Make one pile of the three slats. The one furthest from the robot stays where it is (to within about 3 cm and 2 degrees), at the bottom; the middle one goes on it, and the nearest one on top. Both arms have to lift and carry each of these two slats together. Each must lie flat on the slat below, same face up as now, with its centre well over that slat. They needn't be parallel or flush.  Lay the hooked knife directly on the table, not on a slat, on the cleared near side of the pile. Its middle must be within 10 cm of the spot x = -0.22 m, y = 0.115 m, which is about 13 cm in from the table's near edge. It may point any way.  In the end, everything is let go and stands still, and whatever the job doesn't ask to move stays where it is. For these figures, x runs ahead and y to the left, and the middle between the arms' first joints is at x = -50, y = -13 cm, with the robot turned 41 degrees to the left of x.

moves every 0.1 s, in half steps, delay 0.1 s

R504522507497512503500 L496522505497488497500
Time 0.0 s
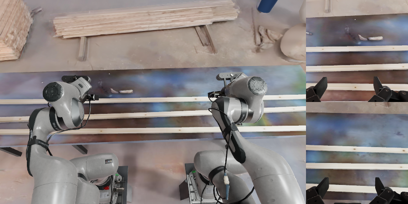C557 R590698388498587548600499505089e582651236 L408695382495587550600504502089e436650232

R507544512494522507500 L490546512494476492500
R512570522491536508500 L486572519493462490500
R516586530489546509500 L482588526491454487500
R518570526490538507500 L487572523493462490500
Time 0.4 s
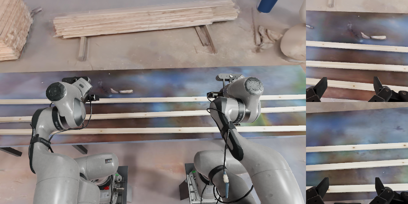C557 R590703389500589546600503495089e581648238 L407701382493588546599501512089e438647235

R520572526490540507500 L485574525493460490500
R518572530489542509500 L486576527493458488500
R516558525493536509500 L489560524495464490500
R515566527491538510500 L488568526493462490500
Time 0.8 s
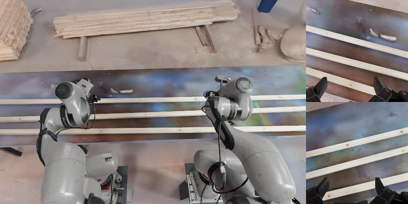C557 R592714392505591541597505476089e577640246 L404713385489591540595498531089e441641243

R517572528490542512500 L486574527493456488500
R514558525493536509500 L489560524495464490500
R515568527491538508500 L487568525493462488500
R516574530489544509500 L486574527493458488500
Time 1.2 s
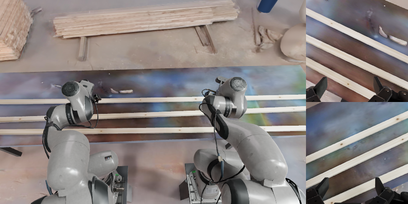C557 R594724395507593535591508460089e574633257 L402723387487593534588495548089e443634253

R514560525491536508500 L490558526495464490500
R515566529491538510500 L489566530495462490500
R515570535490542512500 L488572534493458488500
R513554533493536510500 L491556531495464488500
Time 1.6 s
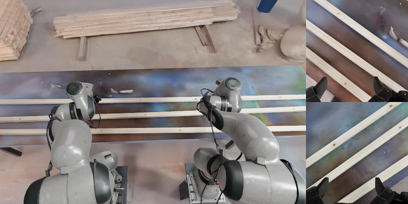C557 R596734397509595530582510444089e572628268 L400733389486595528578493563089e443629265

R515562535491538510500 L490564535493462488500
R516570538488542511500 L489570538494456486500
R513556533491536508500 L490556535497464489500
R514566537491538510500 L490566537495462488500
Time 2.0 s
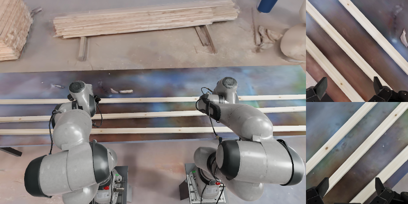C557 R598744399510597523570510429089e573624282 L398743391487597521564492576089e440624278

R514572539490542512500 L487574538493458488500
R511558534491536508500 L491560533495464490500
R512568537491538510500 L488568536493462490500
R514574539491542510500 L487574538493460490500
